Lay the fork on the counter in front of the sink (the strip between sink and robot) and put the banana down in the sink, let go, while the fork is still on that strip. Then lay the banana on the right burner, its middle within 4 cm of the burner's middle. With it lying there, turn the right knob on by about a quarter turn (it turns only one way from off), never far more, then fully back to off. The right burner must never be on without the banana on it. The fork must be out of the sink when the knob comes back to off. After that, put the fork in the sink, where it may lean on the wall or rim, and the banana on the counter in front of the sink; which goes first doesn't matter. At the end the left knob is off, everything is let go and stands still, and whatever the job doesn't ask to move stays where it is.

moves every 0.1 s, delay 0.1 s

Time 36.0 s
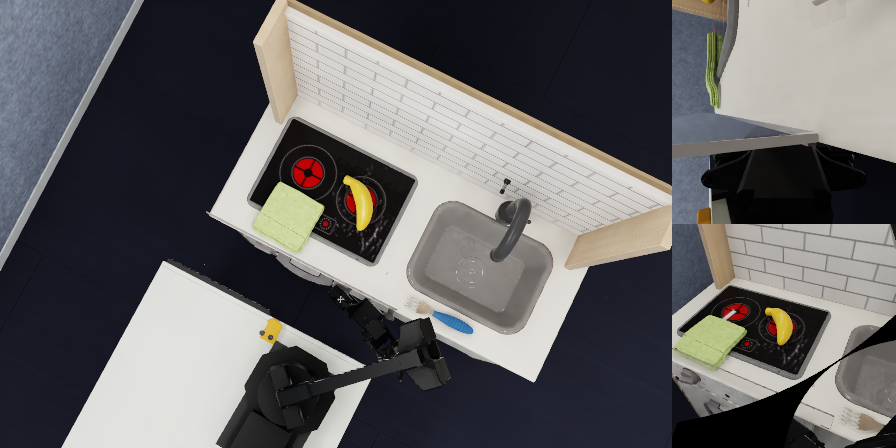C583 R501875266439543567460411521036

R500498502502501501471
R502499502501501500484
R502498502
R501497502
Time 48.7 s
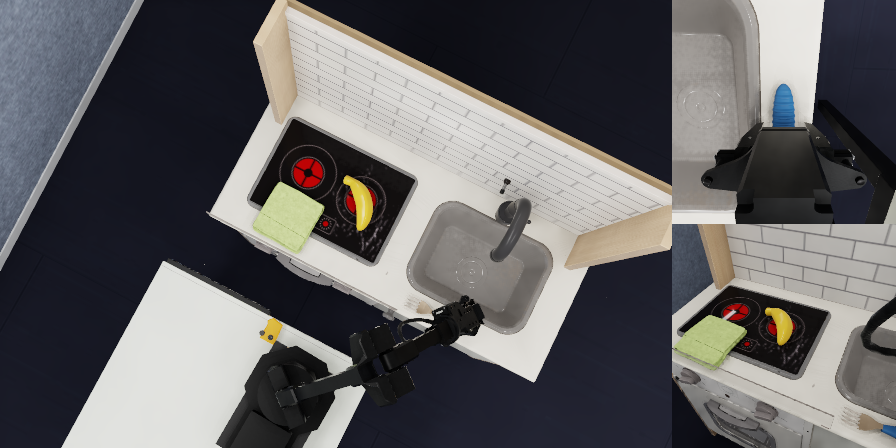C583 R555861250497600499544502590034

R502500503501499498480
R502499503500500498486
R503499502500500498486
R502499502501499499486
hold
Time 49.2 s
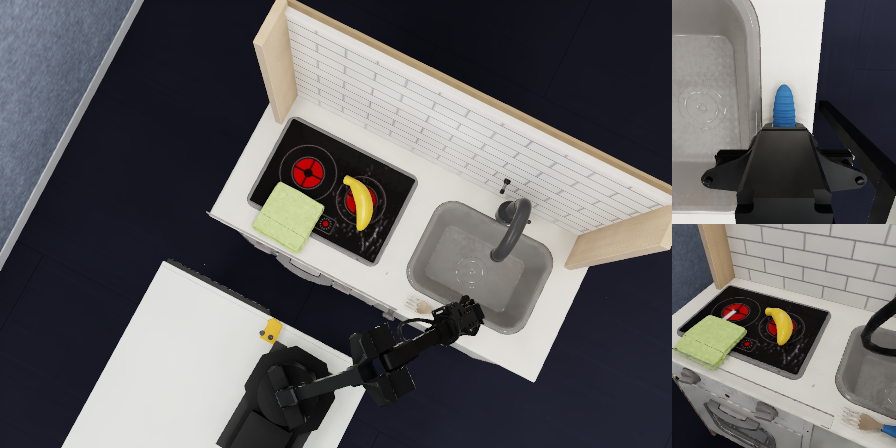C583 R555861250498600500544501590022

hold
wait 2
R510487507500504500490
R519475513500507500490
R526481518500511500490
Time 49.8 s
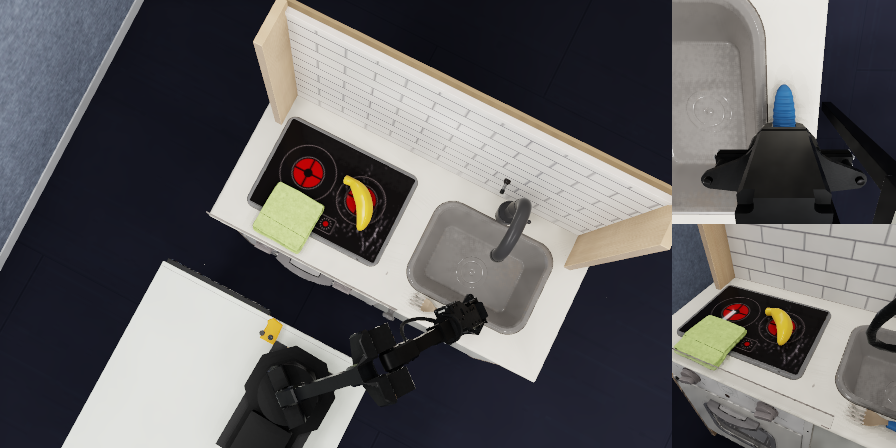C583 R558858252499600500547500588022

R529493520500514500490
R520500516499509501490
R515510514498510503490
R519512517499515503490
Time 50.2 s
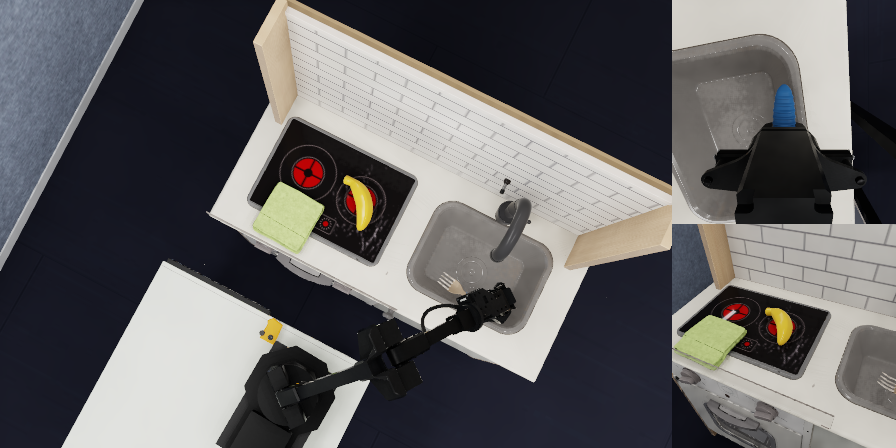C583 R570854258502600502563498578022

R516523516499509502490
R506531511
R501530508498499502490
R501517505
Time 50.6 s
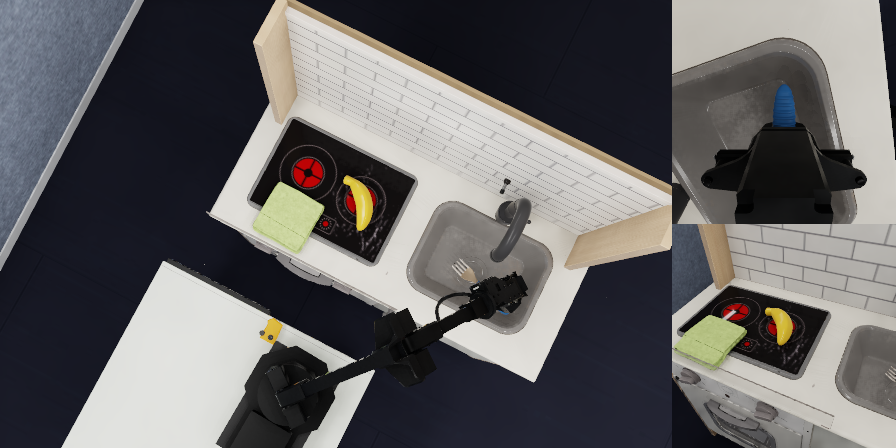C583 R575862263500600501571500570022

R500514504
R500514504
R500515503
R498514503
